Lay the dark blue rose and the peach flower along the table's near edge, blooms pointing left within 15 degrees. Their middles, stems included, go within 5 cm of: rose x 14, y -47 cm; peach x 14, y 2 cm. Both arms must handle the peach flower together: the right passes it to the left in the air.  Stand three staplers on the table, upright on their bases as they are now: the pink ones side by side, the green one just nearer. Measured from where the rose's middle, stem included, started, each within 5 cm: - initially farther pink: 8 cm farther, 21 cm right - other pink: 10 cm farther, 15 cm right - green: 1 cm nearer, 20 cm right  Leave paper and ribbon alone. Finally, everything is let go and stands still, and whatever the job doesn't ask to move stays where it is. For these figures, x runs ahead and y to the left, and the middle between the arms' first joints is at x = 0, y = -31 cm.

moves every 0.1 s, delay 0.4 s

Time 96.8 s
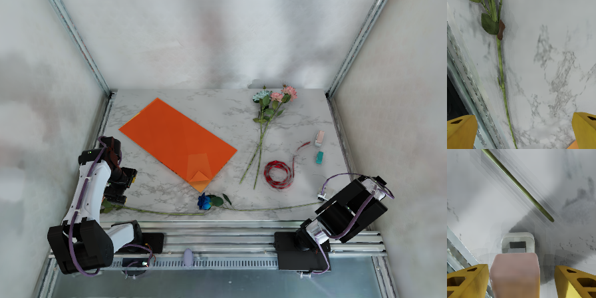C559 R610734322490599505550501587040 L417712331501600500518500598069

R499499500500500500475
R499493500
R499487500
R499475500
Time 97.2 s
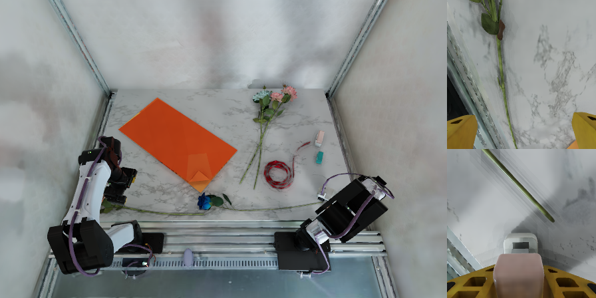C559 R610734322490599505550501587026 L417712331501600500518500598069

R500463500
R501455514501505499490
R497455525500510499490
R492468533499515501490
R490480536498520501490
R491490536498524502490
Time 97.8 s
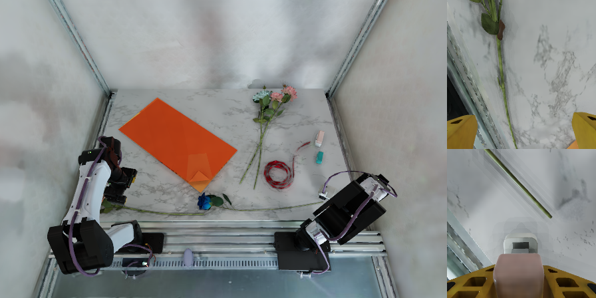C559 R611729323490599505550501586026 L417712331501600500518500598069

R494494538497525501490
R498494541499526500490
R501493544500526498490
R503493547502525497490
